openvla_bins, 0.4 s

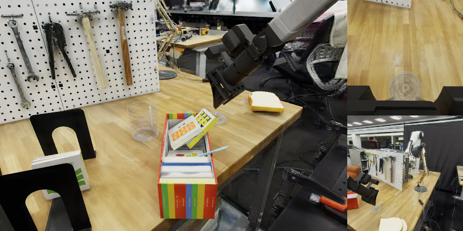R 154 -38 713, -41 42 81, 76 -33 56, 40. Camera 383, -3 -88 -48

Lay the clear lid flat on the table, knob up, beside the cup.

125 136 137 128 128 128 138
